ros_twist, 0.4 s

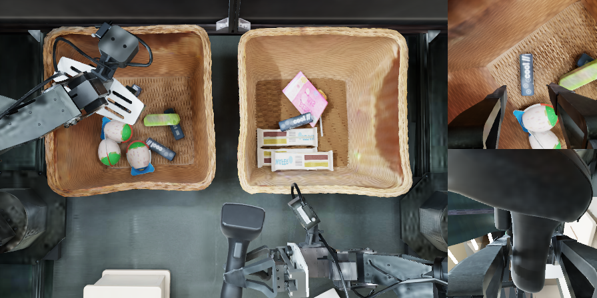R -53 9 240, -1 100 -2, -1 -2 -100, 38. L 264 224 132, 34 -7 -94, -50 -86 -12, 38. Camera 115 20 801, 5 0 -100, 1 -100 0

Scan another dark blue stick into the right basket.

right_twist: {linear: {x: 0.000, y: 0.000, z: 0.000}, angular: {x: 0.00, y: 0.00, z: 0.00}}
right_gripper: {position: 0.000}
left_twist: {linear: {x: -0.008, y: 0.014, z: -0.129}, angular: {x: 0.08, y: 0.11, z: -0.02}}
left_gripper: {position: 0.039}
